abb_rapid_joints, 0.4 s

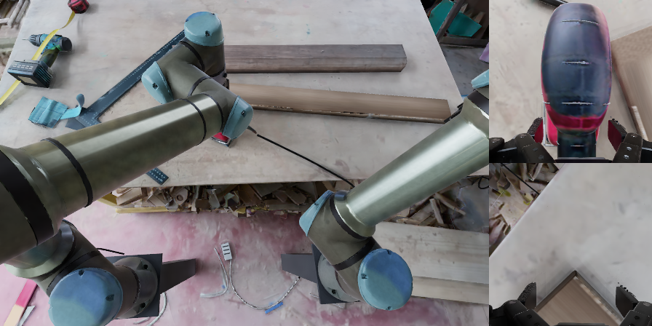R joints 33 -55 87 -123 -90 -93, 482 -794 42, 0 0 -100, -61 80 0, 88. L joints 48 -75 108 -123 -91 78, 487 46 103, 0 0 -100, 88 -48 1, 74. Camera 70 -2 758, 35 -4 -94, -6 -100 2
T_ROB_R: MoveAbsJ [33.4,-54.9,87.4,-123.2,-90.0,-93.3], vmax, fine, tool0;
T_ROB_R: g_MoveTo 87.6;
T_ROB_L: MoveAbsJ [48.4,-75.1,108.1,-123.2,-90.6,77.7], vmax, fine, tool0;
T_ROB_L: g_MoveTo 74.2;

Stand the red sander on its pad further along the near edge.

T_ROB_L: MoveAbsJ [48.3,-75.0,108.1,-123.2,-90.5,77.4], vmax, fine, tool0;
T_ROB_L: g_MoveTo 32.6;
